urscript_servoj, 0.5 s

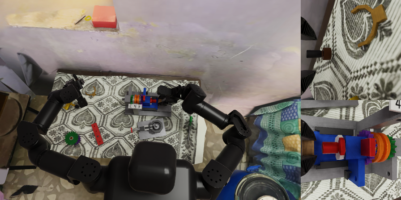R joints -63 -40 68 -109 -20 55 57, 448 -38 90, 0 50 -87, 100 1 0, 26. L joints -70 73 -81 -86 -60 -24 -46, 544 523 73, 52 31 -79, -51 86 0, 54. Camera 68 15 1243, 32 1 -95, 6 -100 1
servoj([-1.0975, -0.6995, 1.1899, -1.9024, -0.3539, 0.9662, 0.9927]) # right
rq_move(186) # right
servoj([-1.2171, 1.2825, -1.4082, -1.4981, -1.0549, -0.4116, -0.8014]) # left
rq_move(110) # left

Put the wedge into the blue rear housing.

servoj([-1.0771, -0.6913, 1.1995, -1.8779, -0.3415, 0.9396, 0.9779]) # right
rq_move(255) # right
servoj([-1.2161, 1.2825, -1.4081, -1.4981, -1.0549, -0.4116, -0.8010]) # left
rq_move(109) # left
